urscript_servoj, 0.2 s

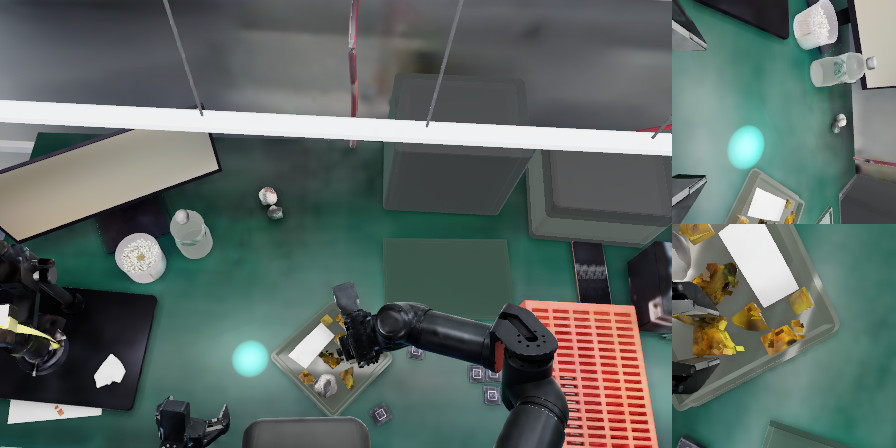R joints -62 -33 97 -89 -129 38 -57, 363 -96 32, 6 2 -100, 30 -95 0, 42. L joints 57 12 4 -142 8 31 -3, 249 234 103, 79 -12 -61, -15 -99 0, 107. Camera 64 -28 1383, 42 -2 -91, 0 -100 2
servoj([-1.0768, -0.5709, 1.7003, -1.5467, -2.2480, 0.6697, -0.9944]) # right
rq_move(154) # right
servoj([1.0014, 0.2011, 0.0717, -2.4802, 0.1351, 0.5434, -0.0484]) # left
rq_move(0) # left

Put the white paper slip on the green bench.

servoj([-1.0815, -0.5699, 1.6663, -1.5840, -2.3453, 0.5942, -1.0984]) # right
rq_move(151) # right
